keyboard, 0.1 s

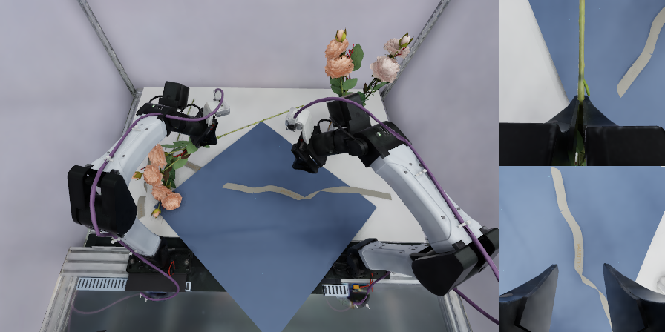R 132 598 361, -66 69 29, 40 -1 92, 50. L -119 673 474, 68 68 27, 40 -4 -91, 3. Camera 842, -1 87 49, 100 1 0

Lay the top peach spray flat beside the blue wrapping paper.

R> a1 r1 w1 L> d6 r3 w4 q4 x3
